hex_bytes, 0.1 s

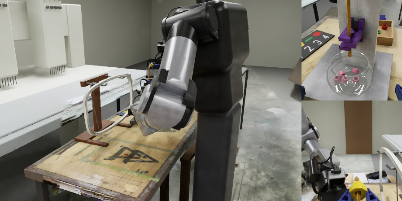R 6 222 1258, -34 -19 -92, -94 0 35, 17. L -11 405 1140, 4 21 98, 100 0 -4, 95. Camera 497, 0 30 95, 100 0 0

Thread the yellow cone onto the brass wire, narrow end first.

80C7FE81B80275F7FEDD780080080080080080012F
